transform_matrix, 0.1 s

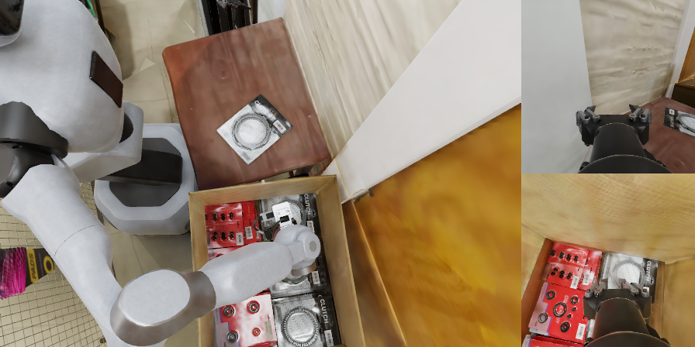R 471 -274 -81, -9 26 -96, 95 30 0, 29. L 418 331 154, 92 -26 -30, -27 -96 1, 90. Camera 422 -354 976, 0 22 -98, 100 -2 0
right matrix: -0.291 0.953 -0.088 0.471 0.916 0.304 0.261 -0.274 0.275 -0.004 -0.961 -0.081; gripper: 0.029
left matrix: 0.290 -0.266 0.919 0.418 -0.074 -0.964 -0.255 0.331 0.954 0.006 -0.299 0.154; gripper: 0.090

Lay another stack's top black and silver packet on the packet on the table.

right matrix: -0.293 0.952 -0.086 0.473 0.915 0.306 0.263 -0.268 0.277 -0.002 -0.961 -0.101; gripper: 0.030
